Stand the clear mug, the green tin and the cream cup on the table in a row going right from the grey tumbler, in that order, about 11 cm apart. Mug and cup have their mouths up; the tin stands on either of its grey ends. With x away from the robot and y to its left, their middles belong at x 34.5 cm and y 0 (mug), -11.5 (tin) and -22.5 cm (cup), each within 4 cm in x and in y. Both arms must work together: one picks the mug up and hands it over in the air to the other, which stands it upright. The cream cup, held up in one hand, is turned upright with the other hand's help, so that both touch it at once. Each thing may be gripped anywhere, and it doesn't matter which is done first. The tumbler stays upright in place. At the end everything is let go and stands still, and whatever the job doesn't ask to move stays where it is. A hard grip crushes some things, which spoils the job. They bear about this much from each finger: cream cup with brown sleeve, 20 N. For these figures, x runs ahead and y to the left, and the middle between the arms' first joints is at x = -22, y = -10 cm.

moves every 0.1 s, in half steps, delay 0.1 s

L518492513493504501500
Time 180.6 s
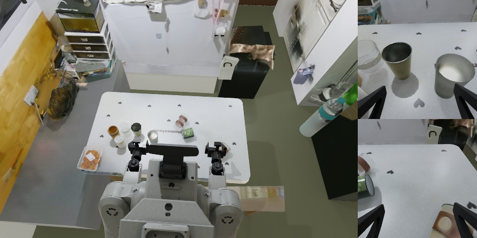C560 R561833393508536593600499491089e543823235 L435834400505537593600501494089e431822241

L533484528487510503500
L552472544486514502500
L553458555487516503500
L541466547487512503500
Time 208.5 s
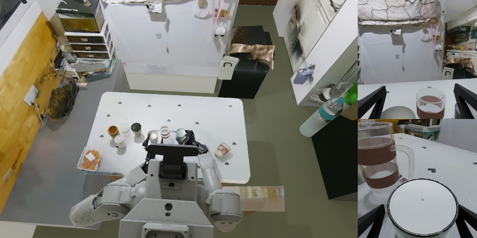C560 R503857421430521568569500572089e556831278 L462821402523469592597498475089e374811278

R541488462
R539482466500492496500
R546470467502484492500
R536472478503488495500
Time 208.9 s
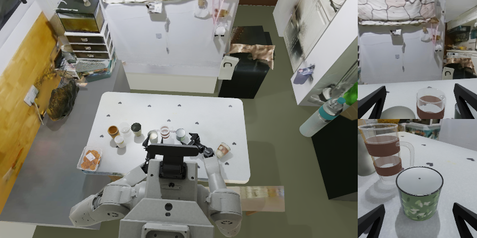C560 R511854413428523565567500574089e563830271 L462821402523469592597498475089e374811278

R555472489504484487500
R556466486504474482500
R560462483506464479500
R580452497509468478500
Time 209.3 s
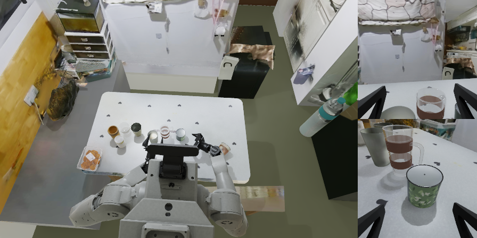C560 R519850408420528553554494584089e576827272 L462821402523469592597498475089e374811278

R580460497509468478500
R572470491509466478500
R568478489508466479500
R569482492506466479500
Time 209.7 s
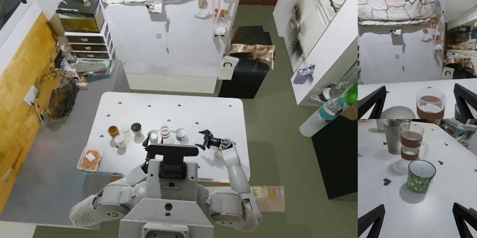C560 R533842407414537536531482593089e593820279 L462821402523469592597498475089e374811278

R572484491506466479500
R572482494507466477500
R572484494509466478500
R571488493506466479500
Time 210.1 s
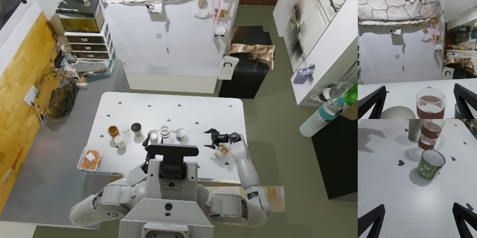C560 R546840404414548516505476597089e605813287 L462821402523469592597498475089e374811278

R571492493506468479500
R572496494506468479500
R572496491508466479500
R572496494508466479500e558438536
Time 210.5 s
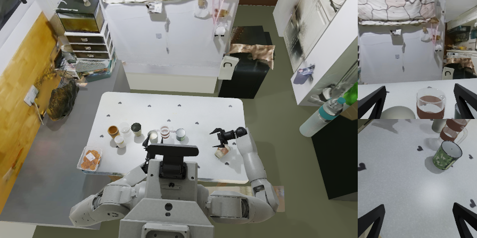C560 R558840401419559498478473594089e613805294 L462821402523469592597498475089e374811278

R571498493506468479500e563430536
R582498492508466475500
R586500498510468476500
R567506500507472481500e536448527
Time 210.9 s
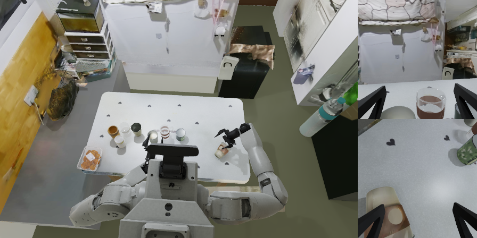C560 R571842397431570482452474584089e622796300 L462821402523469592597498475089e374811278

R542512496504480488500e536450522
R538506496504484488500
R544494506505488489500
R537500503504488491500e523462516
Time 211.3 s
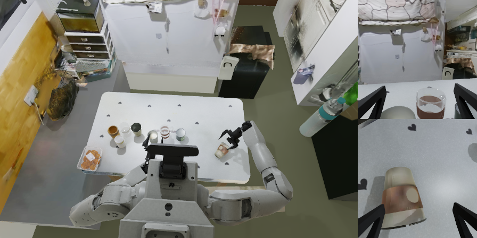C560 R579845396440576474439477575089e626789303 L462821402523469592597498475089e374811278

R527506500504488493500e526458515
R527500500502492492500
R527490509504494493500
R522494504503494495500e516468513
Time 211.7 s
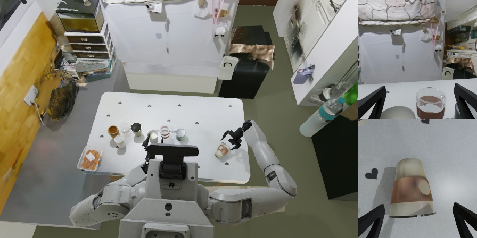C560 R583847395445579471432479571089e630784306 L462821402523469592597498475089e374811278

R519502498503492495500e519464512
R524500501503492495500
R521490511504496497500
R512490508
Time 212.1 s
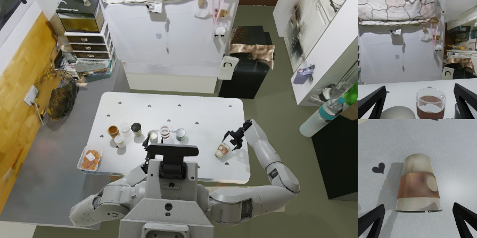C560 R586848395449580469428480567089e632780307 L462821402523469592597498475089e374811278

R504496502e509484504
Re507484504
R505494503
R506490505
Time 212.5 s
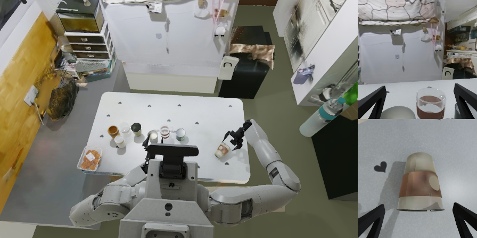C560 R586848395450580469428480566089e632778308 L462821402523469592597498475089e374811278

hold
R500504496
hold
hold
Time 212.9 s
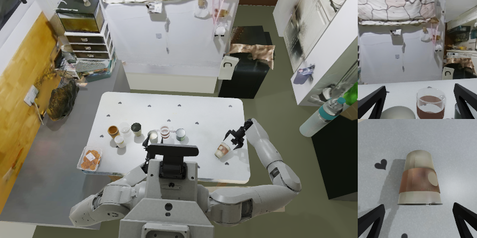C560 R587847395450581469428480566089e633777308 L462821402523469592597498475089e374811278

hold
hold
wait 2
R491516496
R483528489
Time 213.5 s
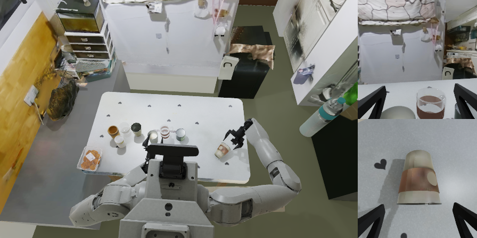C560 R587847395450581470428480566089e633778308 L462821402523469592597498475089e374811278

R473546482
R463558475e493512496
R462560472e494512499
R470548479
